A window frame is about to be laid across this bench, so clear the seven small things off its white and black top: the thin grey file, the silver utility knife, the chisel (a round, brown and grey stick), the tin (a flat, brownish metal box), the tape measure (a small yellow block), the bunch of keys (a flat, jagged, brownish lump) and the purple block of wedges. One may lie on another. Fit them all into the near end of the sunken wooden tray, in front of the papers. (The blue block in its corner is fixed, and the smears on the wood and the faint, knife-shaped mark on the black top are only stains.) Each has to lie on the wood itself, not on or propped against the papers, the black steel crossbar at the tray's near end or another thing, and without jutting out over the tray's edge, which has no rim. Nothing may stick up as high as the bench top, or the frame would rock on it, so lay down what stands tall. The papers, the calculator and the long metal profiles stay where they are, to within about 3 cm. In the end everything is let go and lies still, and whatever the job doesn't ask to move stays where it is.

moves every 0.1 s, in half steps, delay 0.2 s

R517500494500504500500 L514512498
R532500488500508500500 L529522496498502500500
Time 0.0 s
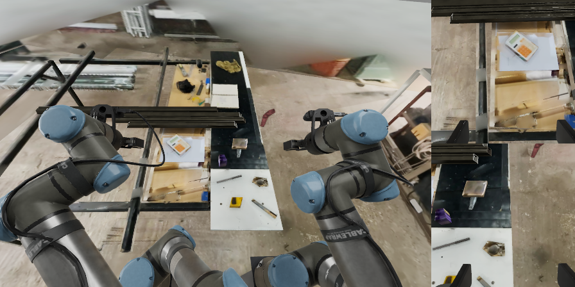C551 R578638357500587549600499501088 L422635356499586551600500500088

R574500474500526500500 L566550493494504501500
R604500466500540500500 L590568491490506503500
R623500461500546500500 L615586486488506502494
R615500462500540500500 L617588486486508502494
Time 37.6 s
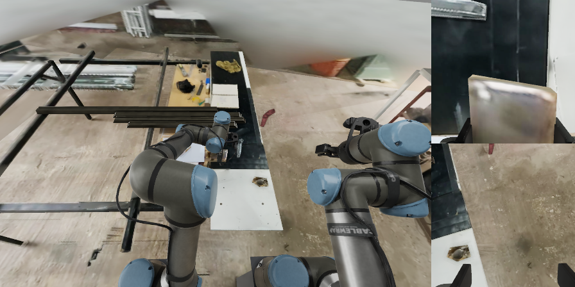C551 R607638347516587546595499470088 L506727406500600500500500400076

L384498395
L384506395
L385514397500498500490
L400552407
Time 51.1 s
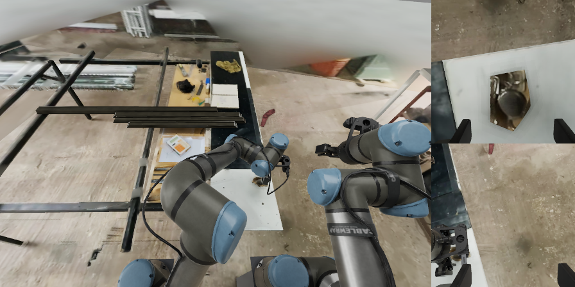C551 R607638347516587546595499470088 L566725373500600500487500401084

L503566496
L502554498
L500534498
L500522500
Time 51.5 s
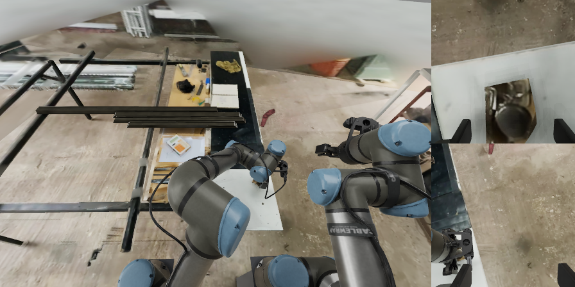C551 R607638347516587546595499470088 L567736372500600500486500401084

L500508500500502500484
L500504500500502500484
L500502498500500500460
L500500498500500500460
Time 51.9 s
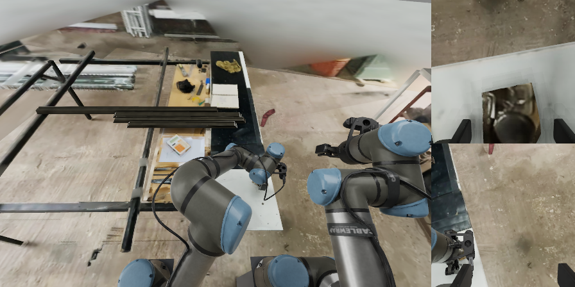C551 R607638347516587546595499470088 L567740372500600500485500401076

L500500500500500500460
L500500500500500500460
L500500500500500500460
L500500500500500500460
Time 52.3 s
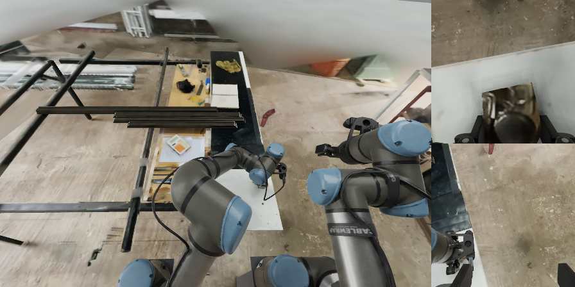C551 R607638347516587546595499470088 L567740372500600500485500401058

L500484500
L500468500
L462444499
L426430498500498500490
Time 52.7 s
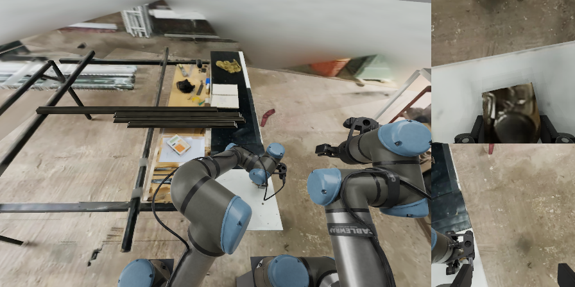C551 R607638347516587546595499470088 L566739372500600500485500401058

L374444492
L358462492500496500490
L342484492500496500490
L341488494502494500490
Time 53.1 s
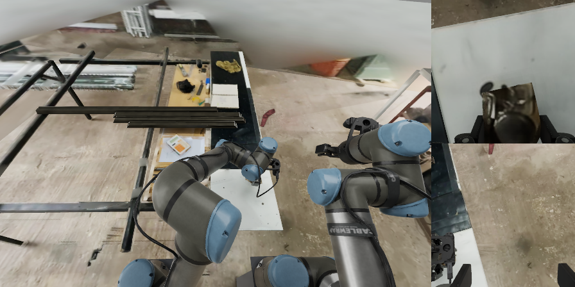C551 R607638347516587546595499470088 L552729371500600499486499401058

L340496491502494500490
L340496491502494498490
L342496492500494498490
L342494492500492498490
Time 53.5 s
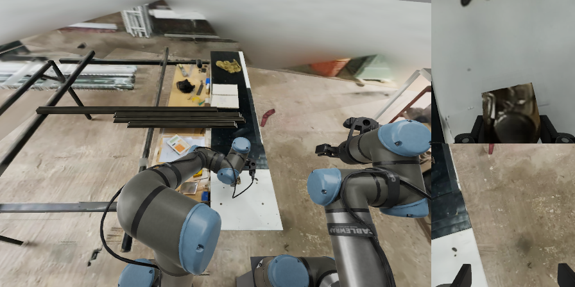C551 R607638347516587546595499470088 L523728369499600500489500401058

L344496492500492500490
L342496492502492500490
L342498492502494500490
L340496491502494500490
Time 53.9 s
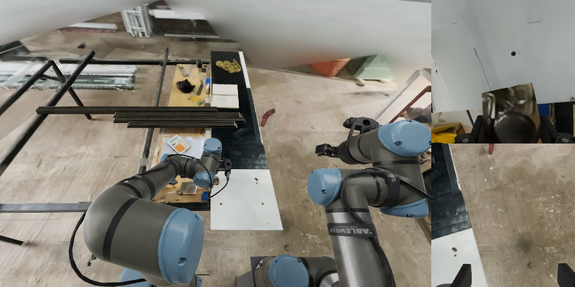C551 R607638347516587546595499470088 L494728367500600499494499400058

L340498491500494500490
L342496490500494500490
L342504490
L342508490500496500490
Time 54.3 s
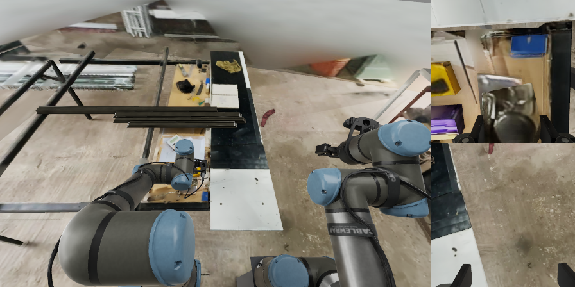C551 R607638347516587546595499470088 L465728366500600500498500400058

L354540491500496500490
L368566493502494500490
L416598494
L454606497
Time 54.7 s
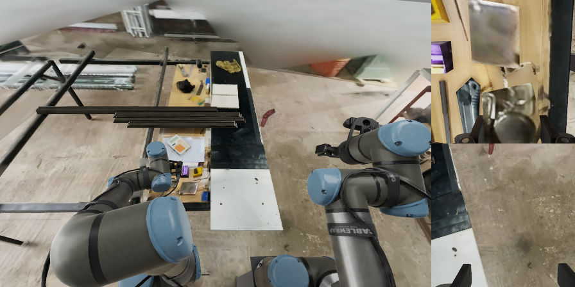C551 R607638347516587546595499470088 L438732364500600500500500400058

L490594499
L496574499
L500542500
L502526500
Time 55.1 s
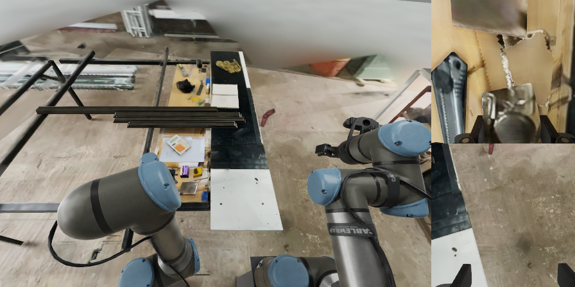C551 R607638347516587546595499470088 L429749363500600500502500400058

L500508502500500498514
L500504500500500498511
L500500500500500500511
L500500502500500500508
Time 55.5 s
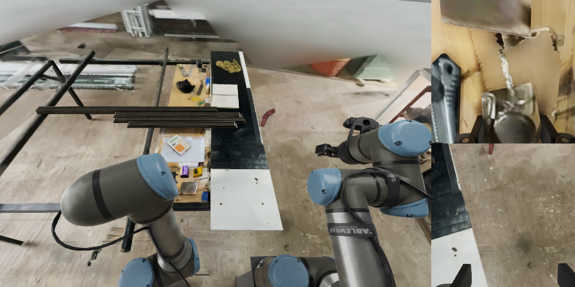C551 R607638347516587546595499470088 L429754363500600500502500400059

hold
hold
hold
hold
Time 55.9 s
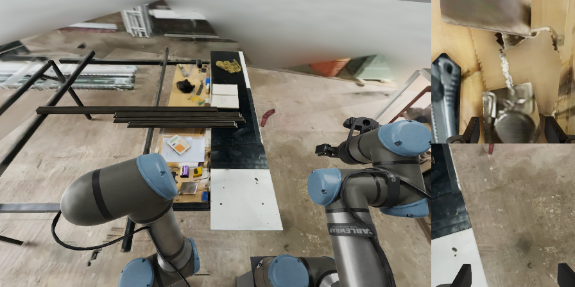C551 R607638347516587546595499470088 L429754363500600500502500400069

L500480500
L500462500
L500412500
L500380502
L499350504
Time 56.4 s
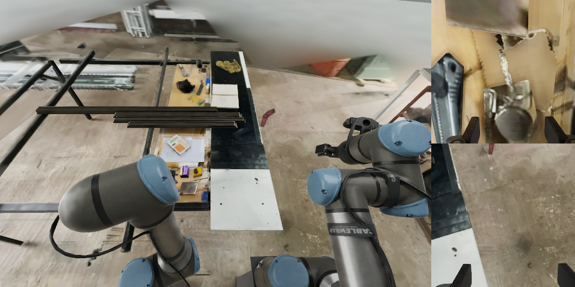C551 R607638347516587546595499470088 L429751363501600500502500400069

L501348504
L505348509500500500514
L508350511500500500514
L520378529500500500519
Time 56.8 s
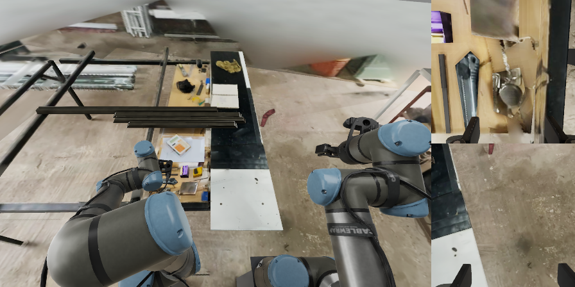C551 R607638347516587546595499470088 L429728363501600500502500400069

L531404541502500502507
L532444543500500500505
L525464534
L512486518
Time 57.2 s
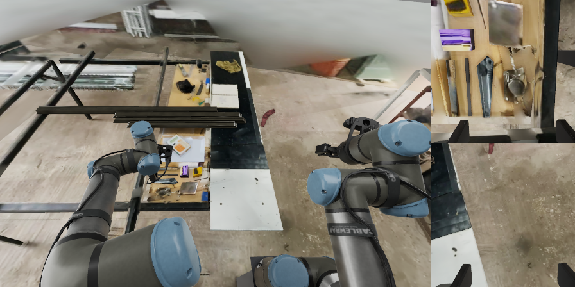C551 R607638347516587546595499470088 L433703369500600500501500400087

L507494509
hold
hold
hold
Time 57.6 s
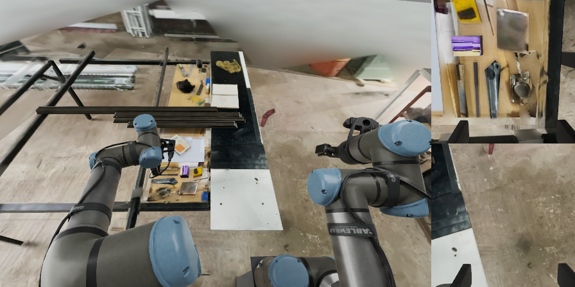C551 R607638347516587546595499470088 L436700372501600500502500400088

hold
hold
hold
hold
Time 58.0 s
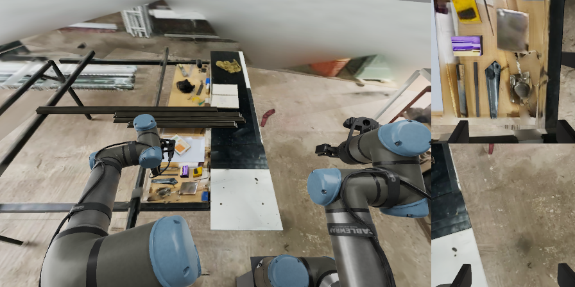C551 R607638347516587546595499470088 L436700372501600500502500400088

hold
hold
hold
hold
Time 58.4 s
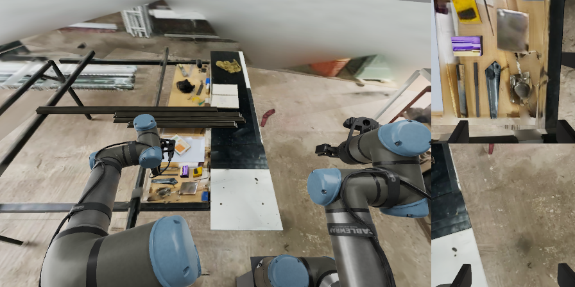C551 R607638347516587546595499470088 L436700372501600500502500400088

hold
hold
hold
hold
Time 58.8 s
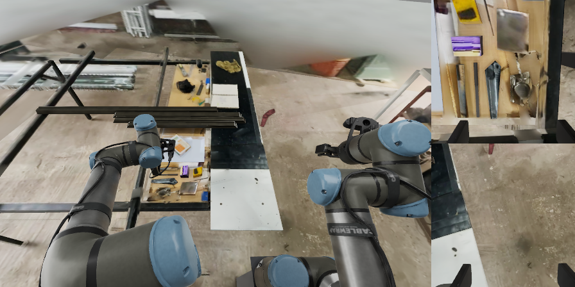C551 R607638347516587546595499470088 L436700372501600500502500400088

done
